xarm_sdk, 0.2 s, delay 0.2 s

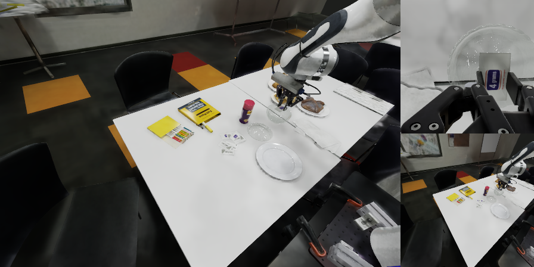R 576 -262 89, 1 -2 -100, 100 -9 1, 33. Camera 248 525 611, 54 -45 -72, -58 -81 7
arm.set_servo_cartesian([576.3, -261.8, 89.3, 179.2, 1.1, 84.6])
arm.set_gripper_position(316)

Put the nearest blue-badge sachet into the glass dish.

arm.set_servo_cartesian([579.9, -261.5, 90.5, 180.2, -0.2, 86.1])
arm.set_gripper_position(4)
